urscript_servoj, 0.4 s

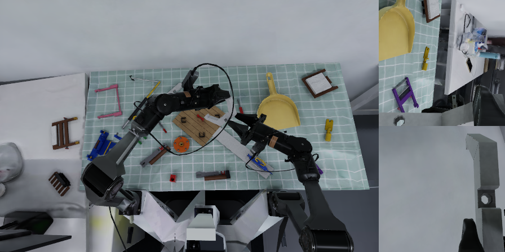R joints -1 62 -33 -88 -55 -90, 263 -116 284, 54 81 -23, -73 58 35, 39. L joints -35 95 -91 -50 42 -29, 325 -76 351, 29 -85 -44, 8 -44 89, 15. Camera 0 -11 1062, 30 6 -95, 1 -100 -6
servoj([-0.0098, 1.0734, -0.5700, -1.5326, -0.9634, -1.5772]) # right
rq_move(155) # right
servoj([-0.6160, 1.6590, -1.5843, -0.8741, 0.7418, -0.4999]) # left
rq_move(216) # left

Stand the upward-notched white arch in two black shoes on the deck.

servoj([0.0710, 1.1166, -0.5750, -1.4423, -0.8793, -1.6416]) # right
rq_move(157) # right
rq_move(255) # left
